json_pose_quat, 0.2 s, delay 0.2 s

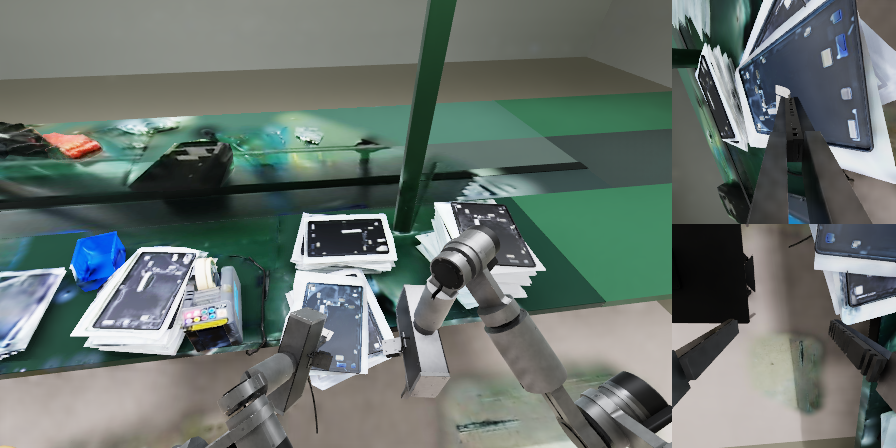R 423 -126 123, 1 7 -100, 100 0 1, 75. L 499 34 108, 64 -30 -71, -65 29 -70, 1. Base. Camera 142 1 754, 75 0 -66, 0 -100 0
{"right": {"position": [0.423, -0.126, 0.123], "rotation": [0.021, -0.706, -0.708, -0.028], "gripper": 0.075}, "left": {"position": [0.499, 0.034, 0.108], "rotation": [0.202, -0.501, 0.778, -0.320], "gripper": 0.001}, "base": [0.000, 0.000, 0.000]}

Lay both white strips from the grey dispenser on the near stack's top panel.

{"right": {"rotation": [0.022, -0.706, -0.707, -0.028], "gripper": 0.074}, "left": {"rotation": [0.203, -0.500, 0.779, -0.320], "gripper": 0.000}, "base": [0.020, -0.001, -0.012]}
